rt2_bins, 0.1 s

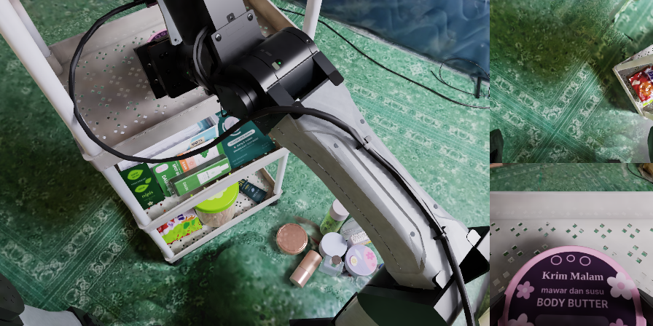R 356 48 585, 73 44 -52, 51 -86 -1, 77. L 269 395 489, 46 -1 -89, 2 -100 2, 98. Camera -35 -34 945, 49 -2 -87, -4 -100 0

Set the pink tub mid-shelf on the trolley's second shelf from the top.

0 128 128 128 128 128 128 1 128 128 128 128 128 128 0
